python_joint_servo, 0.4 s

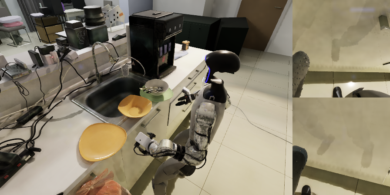R joints 32 -26 -30 -19 26 37 38, 200 -270 -76, 82 20 -54, 8 -97 -23, 77. L joints 5 19 25 -19 -26 68 -42, 267 189 -36, 69 -51 -52, -24 -83 51, 78. Camera 20 682 683, 34 -72 -61, -91 -42 0
right.servo_j([0.559, -0.456, -0.521, -0.326, 0.461, 0.638, 0.657])
right.gripper.move(0.077)
left.servo_j([0.082, 0.335, 0.432, -0.333, -0.448, 1.193, -0.739])
left.gripper.move(0.078)

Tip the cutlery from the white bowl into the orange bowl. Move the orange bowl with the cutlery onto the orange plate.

right.servo_j([0.524, -0.606, -0.978, -0.473, 0.916, 1.018, 0.700])
left.servo_j([-0.158, 0.486, 0.747, -0.282, -0.729, 1.600, -0.838])
